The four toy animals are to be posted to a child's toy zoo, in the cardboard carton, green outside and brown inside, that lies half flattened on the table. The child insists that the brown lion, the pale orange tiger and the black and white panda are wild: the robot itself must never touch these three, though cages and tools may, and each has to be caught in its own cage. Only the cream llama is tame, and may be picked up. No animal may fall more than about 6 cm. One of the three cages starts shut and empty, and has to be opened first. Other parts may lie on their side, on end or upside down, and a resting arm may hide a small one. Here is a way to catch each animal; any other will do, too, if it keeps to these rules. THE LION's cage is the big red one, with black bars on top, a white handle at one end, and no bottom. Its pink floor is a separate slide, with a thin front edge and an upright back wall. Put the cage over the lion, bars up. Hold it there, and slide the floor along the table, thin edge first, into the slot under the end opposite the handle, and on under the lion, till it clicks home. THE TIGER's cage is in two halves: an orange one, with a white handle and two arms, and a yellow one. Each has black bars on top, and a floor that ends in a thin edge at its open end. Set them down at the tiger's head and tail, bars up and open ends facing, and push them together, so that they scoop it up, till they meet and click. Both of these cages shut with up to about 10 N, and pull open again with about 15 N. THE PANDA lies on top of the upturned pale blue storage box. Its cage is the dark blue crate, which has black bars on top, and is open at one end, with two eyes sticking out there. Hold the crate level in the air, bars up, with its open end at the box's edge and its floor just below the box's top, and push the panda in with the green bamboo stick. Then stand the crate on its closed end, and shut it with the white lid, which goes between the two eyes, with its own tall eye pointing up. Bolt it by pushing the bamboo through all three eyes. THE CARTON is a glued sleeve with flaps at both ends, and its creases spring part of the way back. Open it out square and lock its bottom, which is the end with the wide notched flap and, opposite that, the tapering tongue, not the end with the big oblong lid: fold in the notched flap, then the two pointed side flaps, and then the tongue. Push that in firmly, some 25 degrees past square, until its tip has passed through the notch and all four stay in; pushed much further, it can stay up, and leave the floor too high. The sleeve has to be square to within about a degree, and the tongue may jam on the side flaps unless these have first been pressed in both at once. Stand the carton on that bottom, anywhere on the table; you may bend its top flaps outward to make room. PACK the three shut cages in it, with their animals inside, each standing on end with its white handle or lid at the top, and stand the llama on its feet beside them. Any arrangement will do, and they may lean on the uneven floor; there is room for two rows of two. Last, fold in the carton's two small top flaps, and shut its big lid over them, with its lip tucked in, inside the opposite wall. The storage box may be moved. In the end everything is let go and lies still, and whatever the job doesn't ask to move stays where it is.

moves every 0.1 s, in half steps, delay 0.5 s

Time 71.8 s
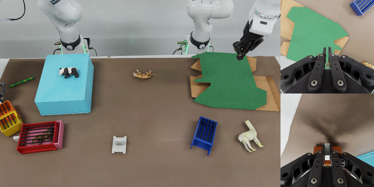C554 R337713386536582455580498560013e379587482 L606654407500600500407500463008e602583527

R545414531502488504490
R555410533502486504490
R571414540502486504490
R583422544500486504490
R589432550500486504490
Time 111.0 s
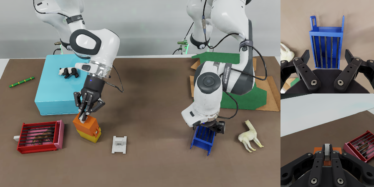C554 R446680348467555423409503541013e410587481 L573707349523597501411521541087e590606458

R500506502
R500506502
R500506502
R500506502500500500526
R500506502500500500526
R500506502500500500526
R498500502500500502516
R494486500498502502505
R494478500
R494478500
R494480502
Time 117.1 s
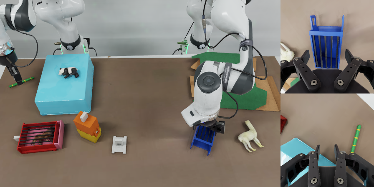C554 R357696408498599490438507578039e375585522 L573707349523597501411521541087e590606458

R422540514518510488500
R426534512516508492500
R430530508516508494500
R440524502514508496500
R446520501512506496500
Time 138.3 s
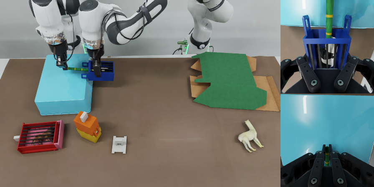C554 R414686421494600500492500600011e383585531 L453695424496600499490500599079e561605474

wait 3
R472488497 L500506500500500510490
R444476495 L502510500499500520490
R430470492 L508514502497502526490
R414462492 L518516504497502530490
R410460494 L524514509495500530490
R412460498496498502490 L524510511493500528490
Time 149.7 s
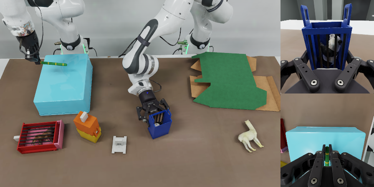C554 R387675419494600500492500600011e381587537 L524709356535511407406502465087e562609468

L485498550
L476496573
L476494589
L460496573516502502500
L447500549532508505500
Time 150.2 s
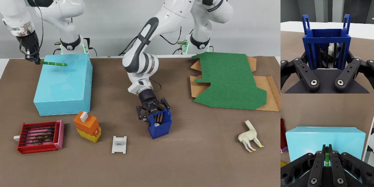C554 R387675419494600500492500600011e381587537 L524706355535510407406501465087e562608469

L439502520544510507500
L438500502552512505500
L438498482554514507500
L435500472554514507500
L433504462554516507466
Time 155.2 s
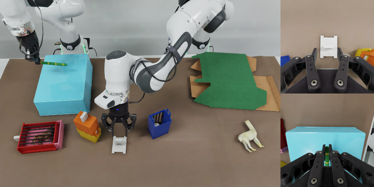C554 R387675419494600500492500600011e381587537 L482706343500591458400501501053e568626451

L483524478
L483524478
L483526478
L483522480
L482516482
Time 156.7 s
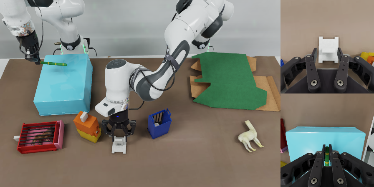C554 R387675419494600500492500600011e381587537 L480713340500591458400500502053e566632449

L502496500
hold
L502498504
L502500504
L502500504
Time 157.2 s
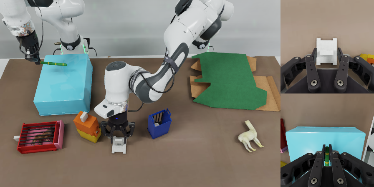C554 R387675419494600500492500600011e381587537 L480714339499590457400500502053e565634448

L502500504
L502500504
R524504483498496498490 L502500504502498500460
R551506467494494496490 L504500504502498500460
R573508452492494494490 L504500504502498500460
R563508456492494496490 L504500504502498500463
R565510452492496498490 L502470504502498500469
R567510450490498498490 L502440504502498500469
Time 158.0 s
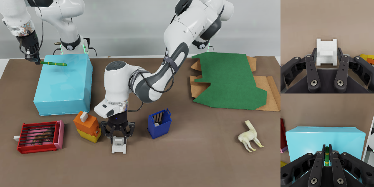C554 R387675419495600500492500600011e381587536 L479714339499590457400500502053e565634448

R577510444490498496490 L502410502502498500469
R565508454492500496490 L502414504
R567508452490500496490 L502410506
R569506446490500496490 L500410508
R578504442488498494490 L498406508504504502490
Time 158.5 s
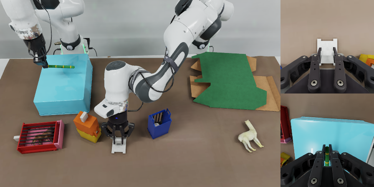C554 R399676412498600496486503599011e381585531 L480712339500590457400500502031e565633449

R563504452490500496490 L496422506504504502490
R565504448490500496490 L500428508504508502490
R569504444490500496490 L504432510506512502490
R578502436488498494490 L508428512506514502490
R563502448490500496490 L508442512506512502490
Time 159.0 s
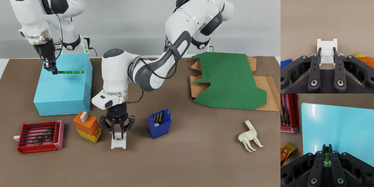C554 R411677404502600492483508598011e384583523 L480696338501590456400501500031e565628451

R565504446492500496490 L520454515506518502490
R568502442490500494490 L529470521506528502490
R578500436488498494490 L539478527506534502490
R561500448490500496490 L537486525506528502490
R563502446490498496490 L541484529504530502490
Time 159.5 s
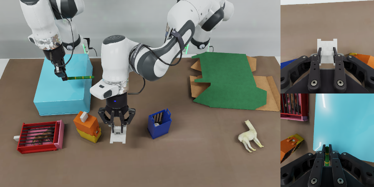C554 R425678395505599487479514597011e388582514 L481682338499589455400501505031e568623453

R566502440490498494490 L541482535504534502490
R574500432488498494490 L541480537504538502490
R559500446490498494490 L535484533502530502490
R562502442490496496490 L539482533502530502490
R564502436490496494490 L537480535502532502490
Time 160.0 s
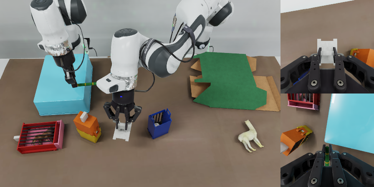C554 R435678387508598484477518596011e392581506 L487678339493590457402501518031e574617454

R572500428488494494490 L541478535502536502490
R558500439490496494490 L535480529500528502490
R560502438488496496490 L537480529500530502490
R562502434488494494490 L537480531500532502490
R570500428486494494490 L541478535500536502490
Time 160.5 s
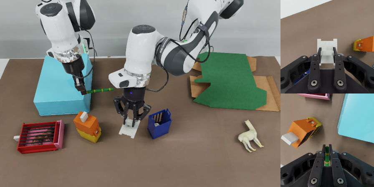C554 R446679378512597480476523594011e398582498 L493676342485591460407501537031e583610456

R556498439490494494490 L535480529500528502490
R554504433488496496490 L539482529500528502490
R552510425488494494490 L539482531500532504490
R556514415486494494490 L541482533500536504490
R544510431488496496490 L535484525498526504490
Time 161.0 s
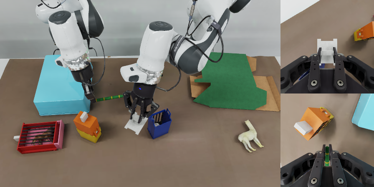C554 R458680368516596476473528592011e404584489 L500673345478591464416501554031e591606459

R544516427488496496490 L537486525498526504490
R544518421488496494490 L537488529498530504490
R546520411486494492490 L539488531498534504490
R534514425488496494490 L535488525498526502490
R540514431488496496490 L547488529498532502490
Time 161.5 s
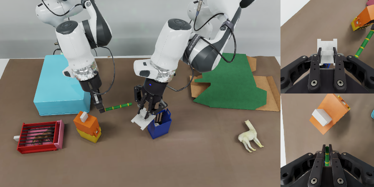C554 R467684356520594472471533590011e411588479 L508671349472591470428500569031e599602462

R546508441490496496490 L549490535498538502490
R543500455490498496490 L543490533498534502490
R545494473492498496490 L547494531498532502490
R540490487492500498490 L541496529500530502490
R536486495492502498490 L535498529500528502490
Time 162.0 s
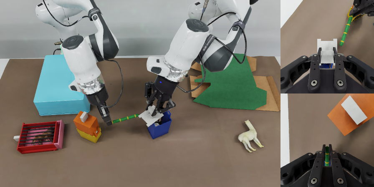C554 R474689346524592469469537588011e417593471 L514670352467591475440500580031e605600464

R528484497492502498490 L523496523500522502490
R518484494494504498490 L512500516500514504490
R510486492494504498490 L502506512500508504490
R504486490494504498490 L498510510500506506490
R504486490494504500490 L496510508500506506490
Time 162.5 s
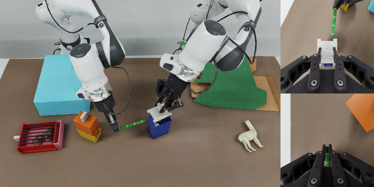C554 R481691343526591469467539586011e420597466 L523670356463591482458500591031e611599466

R504486490494504500490 L498510504500504506490
R504486490494504500490 L498510500498504508490
R502490492496504500490 L498506498498504508490
R500494496 L498502496498502508490
R498496498 L496498494498502508490
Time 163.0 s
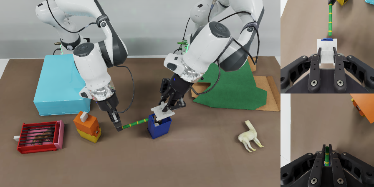C554 R483690343526591468467539586011e420597467 L525673358463592485463500593031e613599467

R496498498 L494494492498502508490
R496498500 L494494492498502508490
R496500500 L494494492498502508490
L496496494498502508490
L498498496
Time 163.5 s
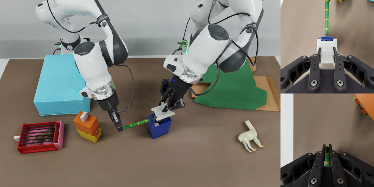C554 R484689342527590466469541586011e421597467 L525675359464592486464500593031e613599467

hold
hold
L496500502
L496500502
L496498502
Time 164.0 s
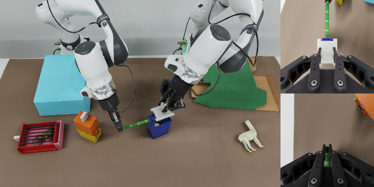C554 R484689342526590466469541586011e421597467 L525674358461591485464500593031e613599467

L496498502
L496498502
hold
hold
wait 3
L500502498500494500490
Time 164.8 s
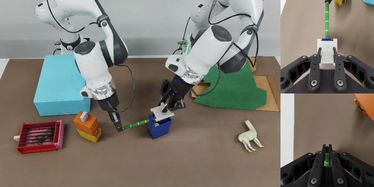C554 R484689342526590466469541586011e421597467 L524674358460590485465500594031e614599467

L498504496500488500490
L498506496500488500490
L500506498502490498490
L502504498502492498490
L504502498500492496490
L504502498500494496490
L504502498500494496490
L504502498500494496490
L504502498
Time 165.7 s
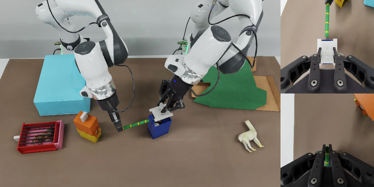C554 R484689342526590466469541586011e421597467 L524675358459590484463500593031e614599467

hold
L504498498
L506496498
L506494498
L506496498
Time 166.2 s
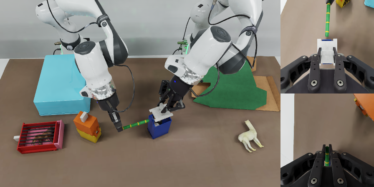C554 R484689342526590466469541586011e421597467 L524675358459590484460499592031e613599467

L504498500
hold
hold
R504498496500496498490 L500514502
R508498492500492498490 L500524502
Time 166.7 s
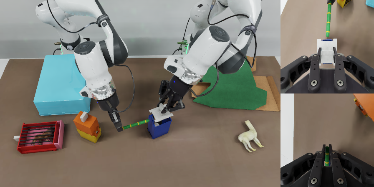C554 R484689342526590466469541586011e421597467 L524675357461590483460500591031e613599467

R512498488500488496490 L500532502
R516498484502486496490 L498536502
R518496484502488494490 L496528500
R518496482502492494490 L494528498
R518498482500494492490 L494528498
R518500482500494492490 L494528496
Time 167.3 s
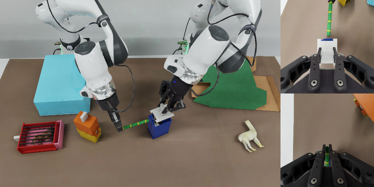C554 R483689342526591466467541585011e421597467 L525676358462591483459500591031e612598468

R518502484500494492490 L494528496
R518500484500496492490 L494528496
R514500484500496494490 L492530496
R510502488 L492526496
R506502494 L490522496
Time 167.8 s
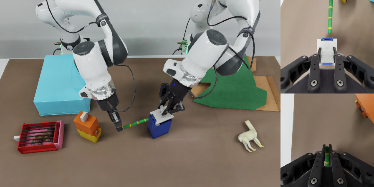C554 R483688342526591468464540584011e420597466 L525680358463591483459500591031e612599467

R502500498 L490516496500502506490
L490512496500502506490
R500496504 L490512496502502506490
R498498504 L490512496502502506490
R498498504 L490510496
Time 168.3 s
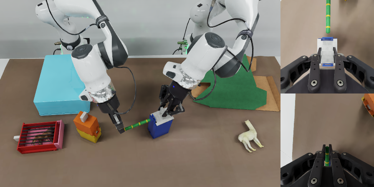C554 R486689340530590468464541584011e420599464 L525683358463591482459501591031e612599467

R498498504 L490508498
R498498504 L492502500
R498498504 L496502502
R498498504
R498498504
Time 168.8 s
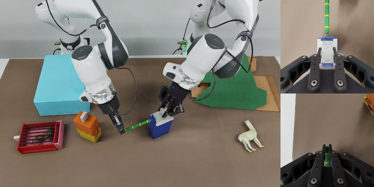C554 R486689339530590469464541584011e421599464 L525684358462591482459501591031e612599466

R498498504
R498498504
R498498504
R508498508
R518498514
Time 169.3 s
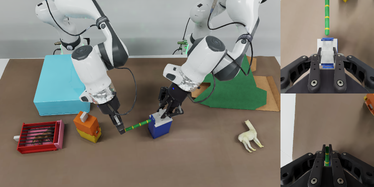C554 R486689340530590469464541584011e421599464 L524685357461590483459500591031e613601465

R528498519
R535500521
R537500521
R536500519
R534500517
R532500513
R532500513498504504490
R534500511498504504490
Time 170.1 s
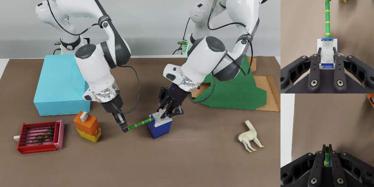C554 R491688342531590470462541583011e422599464 L524685357460590483460500591031e613601465

R536500511496504504490
R538500511496504504490
R538502509496504506490
R536502507496502506490
R536502507496502506490
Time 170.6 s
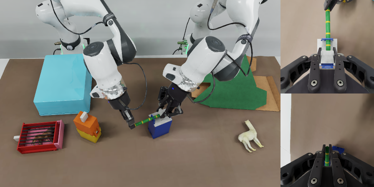C554 R497688346532590471463540584011e424599466 L524685358460590483460499592031e613601465

R540504507496502504490
R542504507496502504490 L504500498
R542504505496502504490 L504500496
R540504505496502504490 L504500496
R532504501496502504490 L504500496
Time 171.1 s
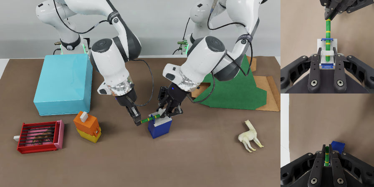C554 R502688349532590471463540584011e425599466 L524685358460590484460499592031e613601465

R528504499496502504490 L504500496
R528504499496502504490 L504500496
R530504501496502504490 L504500496
R532504501496502504490 L504500496
R528504499496502504490 L504500496
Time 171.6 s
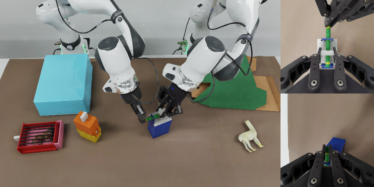C554 R507688351532590471463540584011e426599467 L524685358461590484460499592031e613601465

R524504499496502504490 L504500496
R520504497496502504490 L504500496
R516504494496502504490 L504500496
R516504494496502504490 L502500496
R516504494496502504490 L502500496
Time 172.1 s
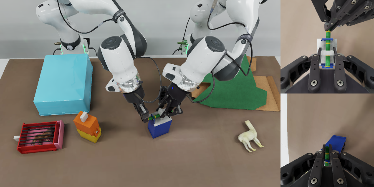C554 R509688352532590471463540584011e427600467 L524685358461590484460499592031e613601465

R514504494496502504490 L502500498
R508504492
R500504490
R492504488
R490502488
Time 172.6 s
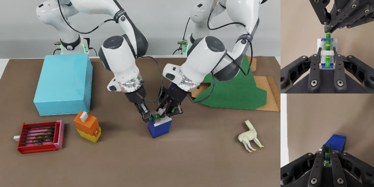C554 R511688352531590470463540584011e428600467 L524685358461590484460499592031e613601465

R490502490
R494502494
R494502494
R494504494
R496504496
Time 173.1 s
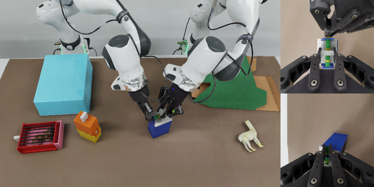C554 R513688352530590469463541583011e429601467 L524685357461590483459499591031e613601465

R496504496
R496502496
R496502498
hold
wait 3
R502500502500500500524 L498502502500502498524
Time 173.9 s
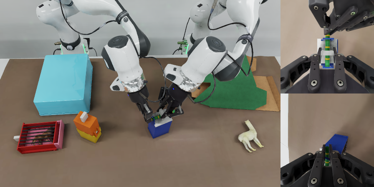C554 R512688351530590469463541583011e429601467 L524685357461590483459499591031e613601465

R502500502500500500524 L498500502500502498524
R502500502500500500524 L498500502500502498524
R502498504500500500514 L500498500498502500518
R506496506 L500490496
R506494506 L502488494
R506494506 L502488494
